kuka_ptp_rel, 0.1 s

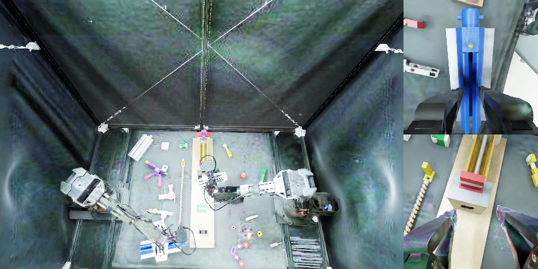R joints 1 15 14 -54 59 104, 128 -28 124, 68 19 -71, 30 -95 4, 50. L joints -29 3 21 -8 61 -38, -200 175 102, -15 1 -99, -97 -20 14, 21. Camera -208 17 1216, 45 -1 -89, 2 -100 2

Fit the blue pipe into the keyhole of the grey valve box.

R: PTP_REL {A1 -0.82, A2 -1.24, A3 1.21, A4 1.45, A5 -2.21, A6 -1.95}
R: GRIP(50.9)
L: PTP_REL {A1 1.26, A2 -0.68, A3 0.73, A4 -0.83, A5 -1.03, A6 -0.10}
L: GRIP(0.0)
